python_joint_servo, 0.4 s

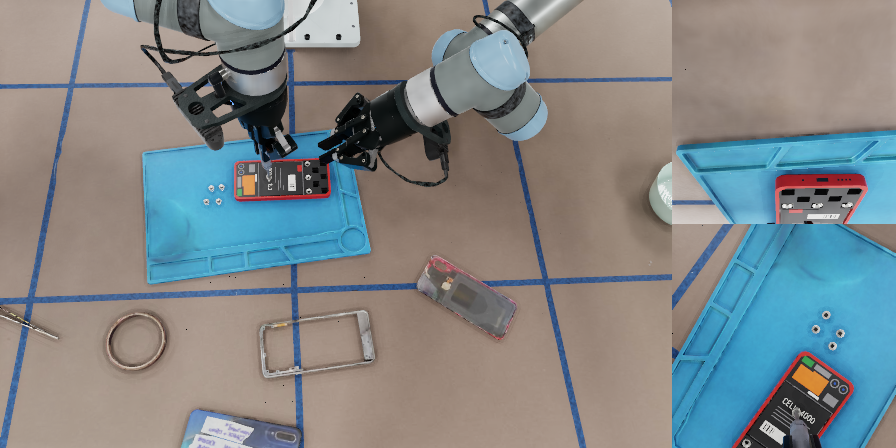R joints 29 -45 94 -98 109 -236, 414 -48 112, 0 0 -100, -82 -57 0, 15. L joints -28 -119 -76 -167 -117 -180, 381 51 52, 0 -72 -70, 100 0 0, 22. Camera 847 -4 805, -41 7 -91, 6 100 5
right.servo_j([0.502, -0.781, 1.646, -1.713, 1.902, -4.123])
right.gripper.move(0.015)
left.servo_j([-0.491, -2.085, -1.319, -2.919, -2.038, -3.140])
left.gripper.move(0.022)

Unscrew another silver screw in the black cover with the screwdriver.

right.servo_j([0.519, -0.951, 1.796, -1.699, 1.912, -3.613])
right.gripper.move(0.000)
